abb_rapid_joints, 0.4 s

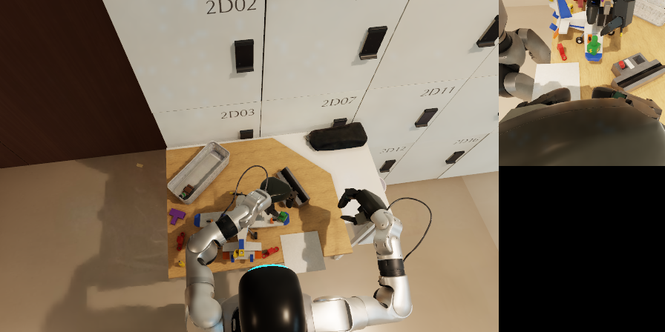R joints -3 -67 -10 -4 9 21 38, 284 -256 194, 0 76 -65, 100 0 -1, 23, tips -29 68 130, -28 98 125, -56 43 54. L joints -69 17 -63 20 8 17 -23, 318 -86 152, -28 -20 -94, 58 -81 0, 34, tips 8 63 131, 4 103 133, 43 42 58. Camera -32 39 1115, 47 -3 -88, -7 -100 0
T_ROB_R: MoveAbsJ [-3.3,-67.1,-10.4,-4.0,8.6,20.8,38.2], vmax, fine, tool0;
T_ROB_R: g_MoveTo 23.5;
T_ROB_R: Set_thumb [-29.0,67.9,129.8];
T_ROB_R: Set_index [-27.9,97.7,125.1];
T_ROB_R: Set_middle [-56.1,42.6,53.6];
T_ROB_L: MoveAbsJ [-69.0,17.3,-62.7,20.4,8.5,16.9,-23.5], vmax, fine, tool0;
T_ROB_L: g_MoveTo 34.0;
T_ROB_L: Set_thumb [7.6,62.7,130.6];
T_ROB_L: Set_index [4.4,102.5,132.8];
T_ROB_L: Set_middle [43.2,41.5,58.3];

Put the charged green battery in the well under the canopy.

T_ROB_R: MoveAbsJ [-3.3,-67.1,-10.4,-4.0,8.6,20.7,38.2], vmax, fine, tool0;
T_ROB_R: g_MoveTo 29.4;
T_ROB_R: Set_thumb [-28.9,68.8,129.6];
T_ROB_R: Set_index [-27.7,97.0,124.9];
T_ROB_L: MoveAbsJ [-67.9,16.5,-63.7,22.5,8.9,14.0,-22.0], vmax, fine, tool0;
T_ROB_L: g_MoveTo 40.0;
T_ROB_L: Set_thumb [7.5,63.3,130.5];
T_ROB_L: Set_index [4.3,101.9,132.6];
